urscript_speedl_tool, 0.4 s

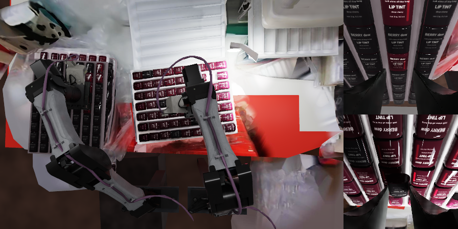R 81 805 61, 3 100 -6, -13 7 99, 30. L -388 797 62, -2 100 2, 100 2 -4, 37. Camera 939, -6 100 4, 100 6 0

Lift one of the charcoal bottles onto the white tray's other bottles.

speedl(in_tool([0.004, -0.006, 0.023, 0.03, 0.00, 0.02]), a=5) # right
rq_move(177) # right
speedl(in_tool([0.000, 0.000, 0.000, 0.00, 0.00, 0.00]), a=5) # left
rq_move(148) # left
